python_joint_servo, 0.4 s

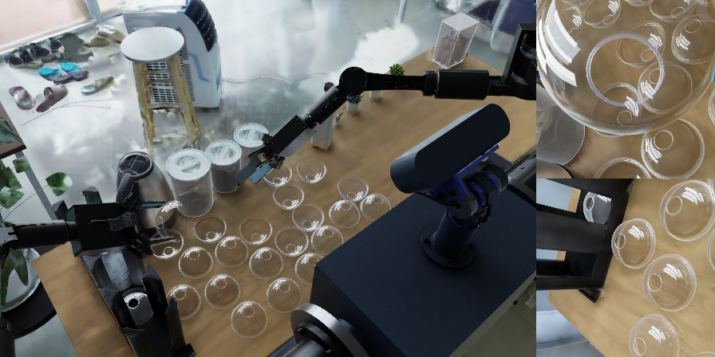R joints -7 46 -86 123 45 14, 503 -30 274, 20 76 -63, 27 -65 -70, 83. L joints 7 39 -63 33 -78 -59, 504 190 286, -4 -85 -53, -85 30 -42, 74. Camera -120 393 1114, 53 -42 -74, -62 -79 0
right.servo_j([-0.116, 0.803, -1.504, 2.143, 0.791, 0.242])
right.gripper.move(0.083)
left.servo_j([0.126, 0.686, -1.098, 0.571, -1.362, -1.036])
left.gripper.move(0.074)

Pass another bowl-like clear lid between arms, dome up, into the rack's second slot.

right.servo_j([-0.072, 0.843, -1.485, 1.992, 0.867, 0.317])
right.gripper.move(0.084)
left.servo_j([0.030, 0.700, -1.097, 0.723, -1.418, -0.989])
